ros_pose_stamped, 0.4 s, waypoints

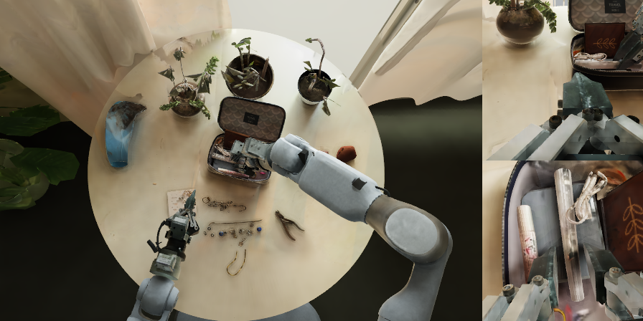R 532 125 29, 6 46 -89, 99 -13 0, 26. L 416 225 98, 95 -12 -27, -13 -99 -1, 0. Camera 269 71 1353, 20 3 -98, 15 -99 0
right_pose: {position: {x: 0.5323, y: 0.1248, z: 0.0290}, orientation: {x: -0.729, y: -0.641, z: -0.180, w: 0.158}}
right_gripper: {position: 0.0263}
left_pose: {position: {x: 0.4164, y: 0.2253, z: 0.0977}, orientation: {x: 0.796, y: -0.052, z: 0.602, w: 0.035}}
left_gripper: {position: 0.0000}

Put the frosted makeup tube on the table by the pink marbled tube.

right_pose: {position: {x: 0.5324, y: 0.1245, z: 0.0287}, orientation: {x: -0.728, y: -0.642, z: -0.180, w: 0.158}}
right_gripper: {position: 0.0000}
left_pose: {position: {x: 0.4164, y: 0.2253, z: 0.0976}, orientation: {x: 0.796, y: -0.053, z: 0.602, w: 0.035}}
